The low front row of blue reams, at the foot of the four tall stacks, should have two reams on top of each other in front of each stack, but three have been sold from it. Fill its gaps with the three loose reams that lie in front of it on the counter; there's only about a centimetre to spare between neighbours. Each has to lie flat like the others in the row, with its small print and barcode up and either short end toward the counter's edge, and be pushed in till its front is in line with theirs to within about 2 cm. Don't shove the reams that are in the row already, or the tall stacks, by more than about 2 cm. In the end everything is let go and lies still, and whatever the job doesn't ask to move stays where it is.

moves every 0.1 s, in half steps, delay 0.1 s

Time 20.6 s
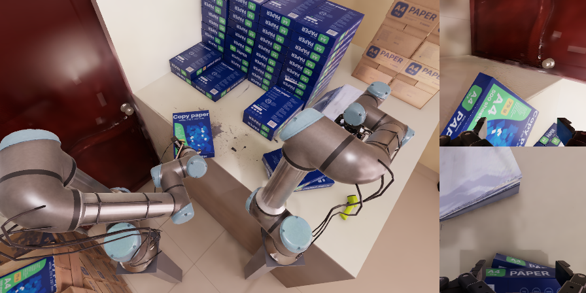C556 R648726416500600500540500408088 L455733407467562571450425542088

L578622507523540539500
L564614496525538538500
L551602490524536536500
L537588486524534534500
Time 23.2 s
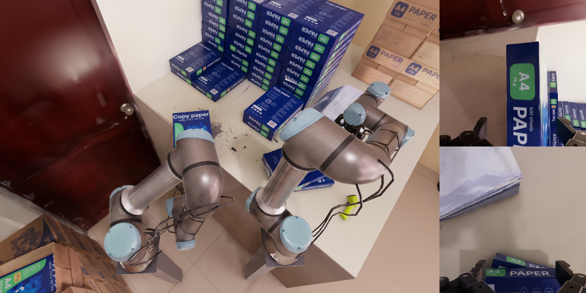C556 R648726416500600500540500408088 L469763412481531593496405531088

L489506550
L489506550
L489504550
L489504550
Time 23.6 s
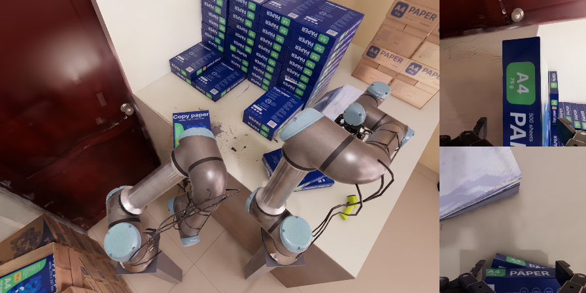C556 R648726416500600500540500408088 L468764417481531593496405531088

L491504543
L491504537
L493502532
L494502527
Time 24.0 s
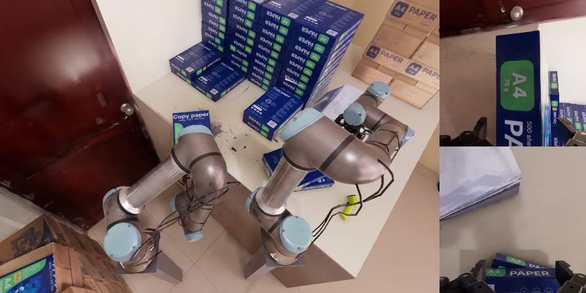C556 R648726416500600500540500408088 L467764422481531593496405531088

L496502520500498500460
L497502516500498500460
L497502509500498500460
L497500505
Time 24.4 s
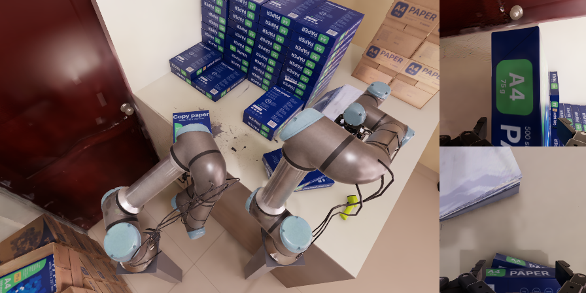C556 R648726416500600500540500408088 L466764425481531593496405531073

L499498503500500500460
L499494503499500498460
L499482503500500500460
L499470503500500500460
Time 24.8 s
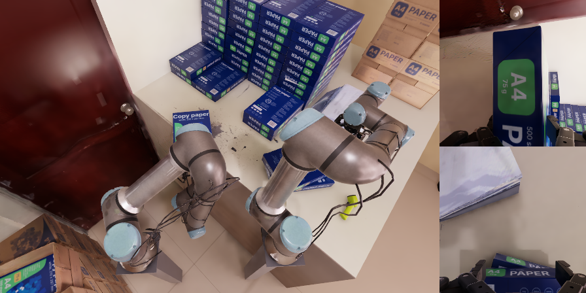C556 R648726416500600500540500408088 L466764425481531593496405531064

L500458500
L500452500
L500448500502500499460
L499448498502500499460
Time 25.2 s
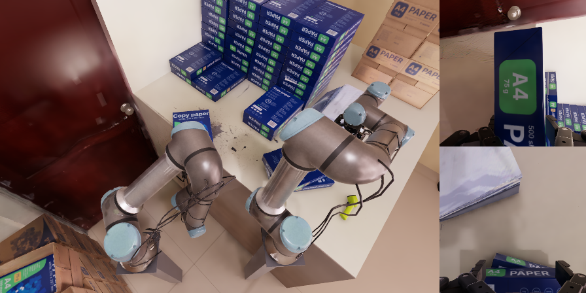C556 R648726416500600500540500408088 L466761425481531593497405531061

L499448498502500499460
L499446498502500499460
L500446500502500499460
L500446500499500498460
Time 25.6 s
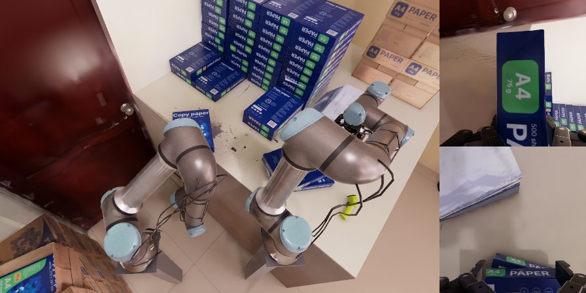C556 R648726416500600500540500408088 L466754425480531593497405531056

L500448500496500499460
L501448502493500498460
L499450503491500497460
L499448503489500497460
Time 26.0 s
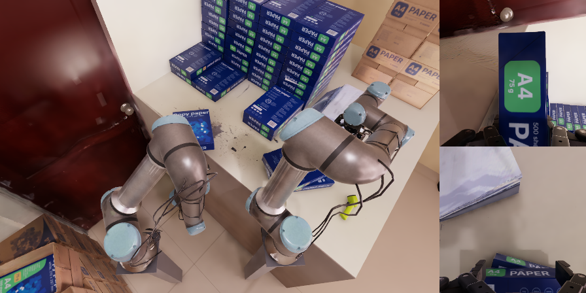C556 R648726416500600500540500408088 L466748425481532593496405532053

L499448503489500497490
L499448504487500498490
L499450504486500496490
L497450505484500497490
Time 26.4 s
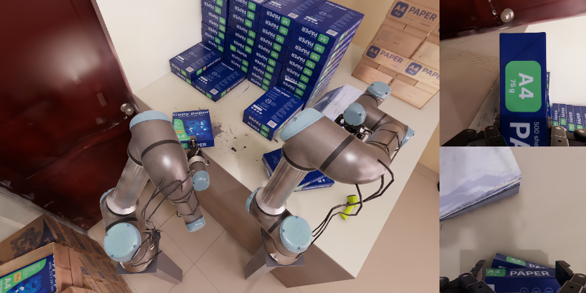C556 R648726416500600500540500408088 L466743426481537591496407537051

L498450507484500497490
L499448509484500497490
L499448511484500497490
L498448513484500497490
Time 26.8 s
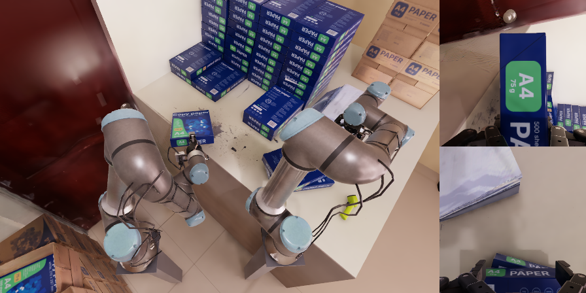C556 R648726416500600500540500408088 L466737426481544588495410544050

L499448515482498495490
L497448518482498495490
L498448520482498495490
L498450520482500495490
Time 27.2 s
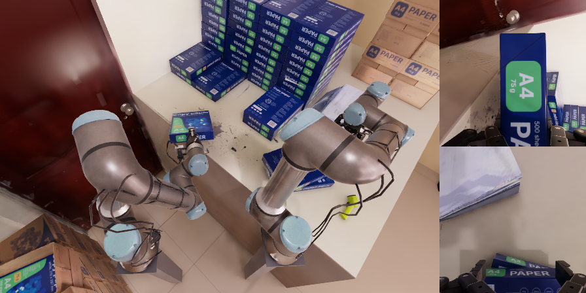C556 R648726416500600500540500408088 L466732428481551584494414551050

L498450521482500495490
L497450524482500495490
L498450526482500495490
L497452528482500495490
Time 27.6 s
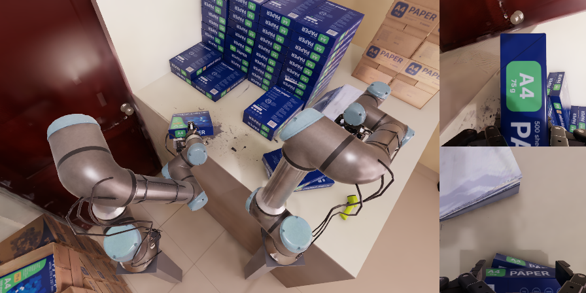C556 R648726416500600500540500408088 L465727431482558579493419558050

L497452530482500495490
L497454530482500495490
L498454532482500495490
L496456533482500495490
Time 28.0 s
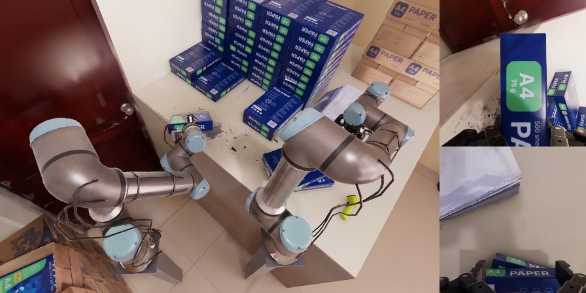C556 R648726416500600500540500408088 L465722434483565574492424564050

L496456535482500495490
L496456535484500495490
L497456537484500495490
L497456537484500495490
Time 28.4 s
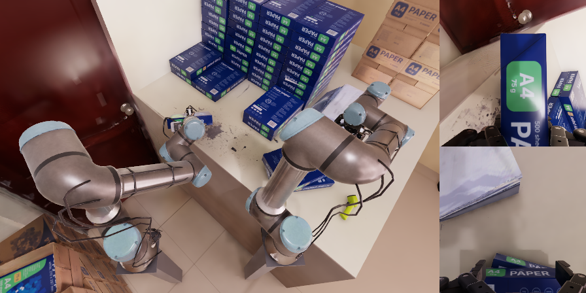C556 R648726416500600500540500408088 L464718438483571569492430571050

L497456537484500495490
L496456539484498497490
L496458539484498497490
L496460539484498497490
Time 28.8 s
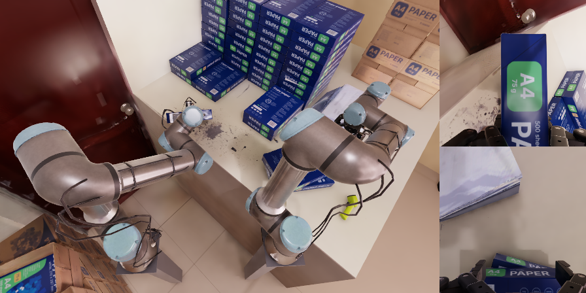C556 R648726416500600500540500408088 L464714442484576563491435576050

L496460539484500497490
L497458537484500497490
L497456537484500497490
L497454537486500496490
